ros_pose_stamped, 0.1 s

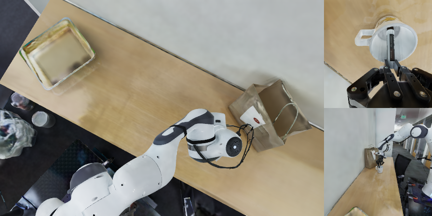R 615 -121 106, 6 38 -93, -99 15 0, 18. Camera 434 -80 1408, 10 10 -99, 65 -76 -1
pose: {position: {x: 0.6150, y: -0.1206, z: 0.1059}, orientation: {x: -0.638, y: 0.745, z: 0.126, w: 0.147}}
gripper: {position: 0.0181}

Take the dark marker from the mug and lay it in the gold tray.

pose: {position: {x: 0.6134, y: -0.1203, z: 0.1068}, orientation: {x: -0.638, y: 0.746, z: 0.126, w: 0.146}}
gripper: {position: 0.0000}
